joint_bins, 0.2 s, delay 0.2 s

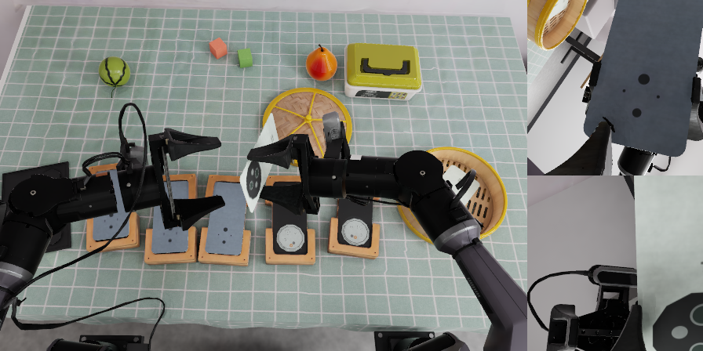R joints 21 80 -63 79 56 21, 264 -8 302, 20 93 -31, -40 -21 -89, 73. L joints -6 67 -53 -80 63 -28, 249 65 338, 30 -94 -19, 55 0 83, 94. Camera 9 -4 872, 40 -1 -91, -1 -100 1

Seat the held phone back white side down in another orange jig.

132 126 130 136 127 134 158 128 128 128 128 128 128 239
